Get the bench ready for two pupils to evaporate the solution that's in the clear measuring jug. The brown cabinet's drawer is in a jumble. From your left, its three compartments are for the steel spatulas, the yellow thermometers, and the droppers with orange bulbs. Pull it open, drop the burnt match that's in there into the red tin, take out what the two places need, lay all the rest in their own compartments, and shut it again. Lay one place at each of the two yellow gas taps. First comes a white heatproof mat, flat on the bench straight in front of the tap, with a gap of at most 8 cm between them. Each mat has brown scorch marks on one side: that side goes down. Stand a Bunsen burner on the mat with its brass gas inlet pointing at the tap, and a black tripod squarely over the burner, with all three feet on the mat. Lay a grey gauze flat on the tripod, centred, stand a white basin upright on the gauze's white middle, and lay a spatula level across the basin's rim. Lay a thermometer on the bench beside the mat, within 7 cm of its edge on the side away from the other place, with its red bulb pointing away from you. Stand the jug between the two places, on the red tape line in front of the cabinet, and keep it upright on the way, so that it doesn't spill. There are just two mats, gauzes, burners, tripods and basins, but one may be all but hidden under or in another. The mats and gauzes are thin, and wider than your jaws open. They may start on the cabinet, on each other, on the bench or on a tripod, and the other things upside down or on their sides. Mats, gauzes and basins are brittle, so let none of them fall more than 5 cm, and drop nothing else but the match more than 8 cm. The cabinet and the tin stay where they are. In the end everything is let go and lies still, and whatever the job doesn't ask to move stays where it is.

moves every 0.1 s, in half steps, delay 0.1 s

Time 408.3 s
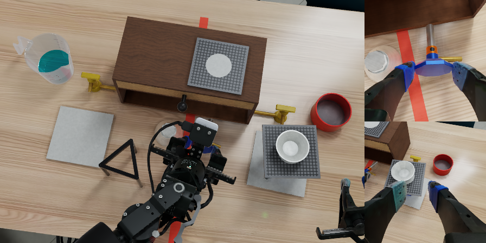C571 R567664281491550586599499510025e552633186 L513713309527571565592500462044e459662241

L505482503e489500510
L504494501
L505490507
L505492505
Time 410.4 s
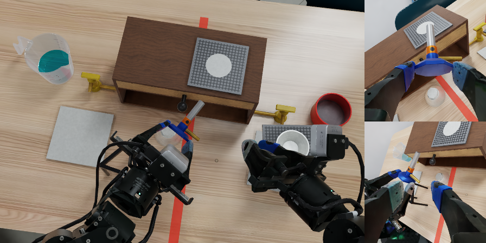C571 R523662297443539572568572515032e559646205 L501674304554520582571541443044e426655236

R412492530491490544500e425568550 L475458496540518494490
R433490526493494535500 L479474497528512498490e484486488
R468496515497498517500 L486492500514504500490e496496486
R486496504e483510507 L492504501
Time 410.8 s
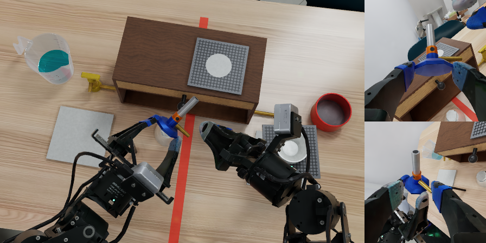C571 R509661302431528567548587513032e550655213 L497667303562500578568549446044e420651235

L496504503
R500496502 L496502503
R503496504 L496502503
R503496504 L496502503
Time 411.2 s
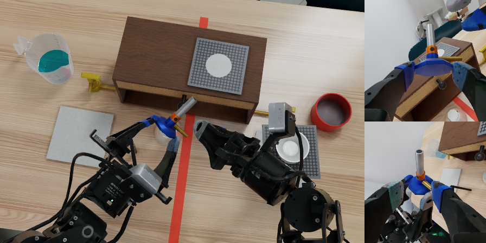C571 R508661301431527567547587513032e548656213 L497667303562500578568549446044e420651235

hold
hold
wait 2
R486504524
R471510549502498498500
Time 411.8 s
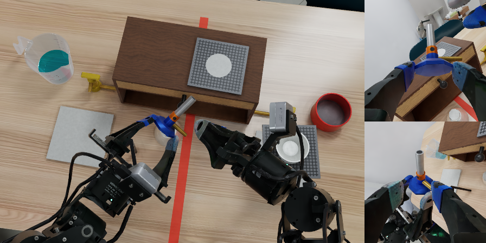C571 R508661304431528567548587513032e547657216 L496667303562500578568550446044e420651235

R461512547
R463514536e453518538
R476510516498498502468e460512518
R488500504499500504468
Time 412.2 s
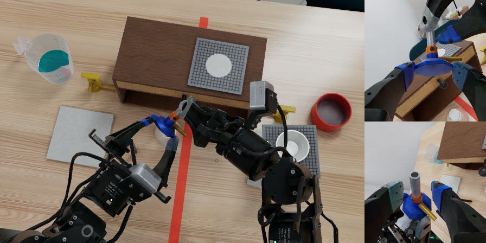C571 R501664311430528566548587514018e542660223 L496667303562500578568550446044e420651235

R502500502500502500483
R502498500500500500490
R500498502500500500490
R502500502500500500490
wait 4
L502500500500500500523
